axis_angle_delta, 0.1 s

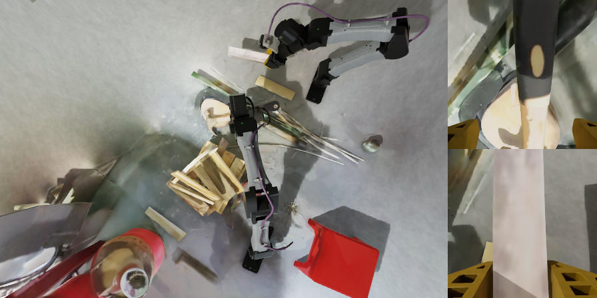R 271 -343 130, 54 10 -83, 18 -98 0, 35. L 293 -76 96, 17 -42 -89, -54 71 -44, 68. Camera 233 219 1007, 6 -15 -99, -92 -39 0

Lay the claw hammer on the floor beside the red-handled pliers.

right position: -0.2 0.0 0.2; rotation: -0.16 -0.79 0.59 0.2; gripper: 0.0
left position: 0.9 -0.3 -3.0; rotation: 0.97 0.16 -0.18 2.6; gripper: 6.9
